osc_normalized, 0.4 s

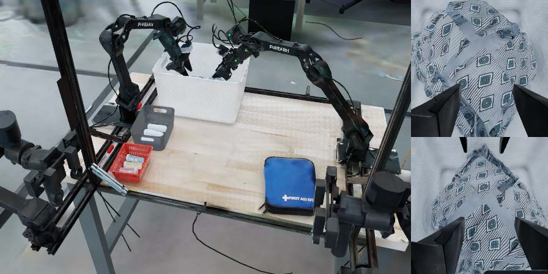R 205 130 174, 4 70 -72, 100 -3 2, 47. L 206 257 160, -4 -56 -83, -100 4 2, 48. Camera -1148 -154 976, 75 18 -64, 24 -97 1

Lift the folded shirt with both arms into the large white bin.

[-0.012, -0.080, 0.498, 0.213, -0.016, 0.000, -0.20, -0.018, -0.027, 0.505, -0.161, 0.008, 0.012, -0.20]
